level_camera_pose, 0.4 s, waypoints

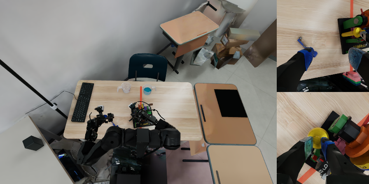R -19 1149 450, -35 86 37, 72 -1 69, 12. L -201 1058 397, 36 75 56, 91 -41 -4, 54. Camera 1268, 2 87 50, 100 -2 0
R495787362465586537572499569012 L450764349536575556591459496054

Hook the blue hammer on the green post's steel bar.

R495787362465586537572499569023 L450764349536575556591459496055
